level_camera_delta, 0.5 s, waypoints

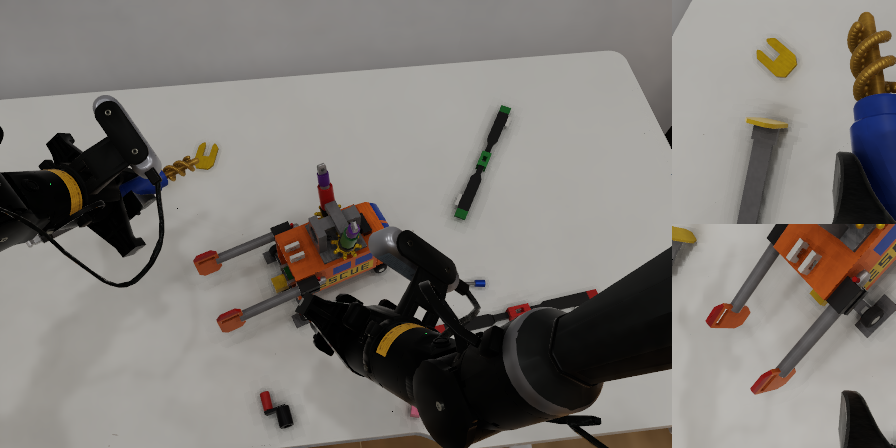R -1 565 221, -42 75 50, 77 59 -25, 27. L -230 572 387, 26 77 58, 58 36 -73, 26. Camera 718, 0 86 51, 100 0 0

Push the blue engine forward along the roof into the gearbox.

R500500500500500500499 L599531418477529461488
